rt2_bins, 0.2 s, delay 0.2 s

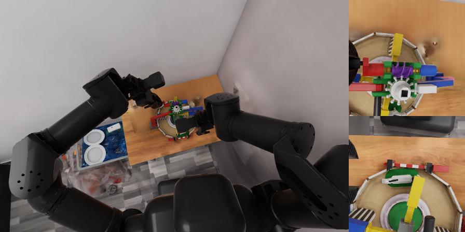R 338 -75 147, 4 9 -100, 99 15 5, 34. L 471 90 197, 2 -43 -90, -100 -7 1, 13. Camera 163 52 908, 31 -4 -95, -15 -99 -1

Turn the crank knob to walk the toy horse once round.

0 128 128 128 128 128 128 163 128 128 128 128 128 128 167
